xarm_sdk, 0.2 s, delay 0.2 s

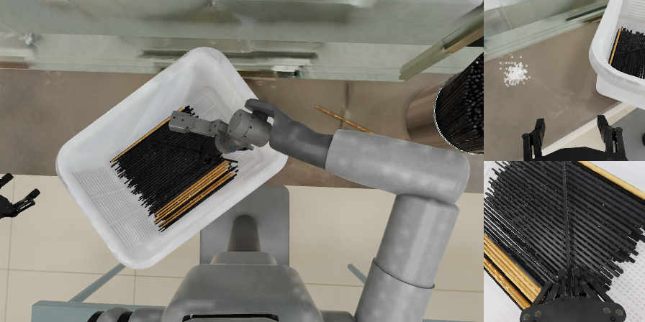R 344 125 49, -14 54 -83, 94 -19 -28, 10. L 252 543 167, 71 -39 -59, -46 -89 4, 72. Camera 295 -6 837, 3 2 -100, 1 -100 -2
right.set_servo_cartesian([343.6, 125.5, 49.4, -161.1, -28.6, 69.4])
right.set_gripper_position(121)
left.set_servo_cartesian([251.5, 543.5, 166.9, 176.1, -54.0, -24.1])
left.set_gripper_position(850)

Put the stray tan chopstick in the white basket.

right.set_servo_cartesian([344.8, 126.0, 51.3, -161.4, -28.7, 69.4])
right.set_gripper_position(285)
